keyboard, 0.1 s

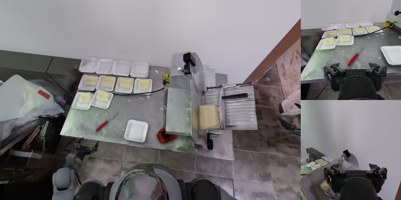R 546 650 244, -51 26 82, 85 -3 53, 102. L -391 1115 218, 15 59 79, 98 3 -21, 102. Camera 1247, 0 91 41, 100 0 0

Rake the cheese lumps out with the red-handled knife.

L> a1 f6 w6 i1 e2 l1 x40
